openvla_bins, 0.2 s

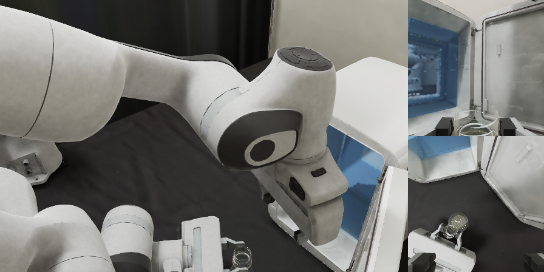R 128 126 727, 2 78 62, 44 55 -71, 78. L 72 239 890, 100 -8 -2, 4 62 -79, 38. Camera 858, 0 -79 -62

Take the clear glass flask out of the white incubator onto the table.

128 128 128 128 128 128 255 128 128 128 128 128 128 102
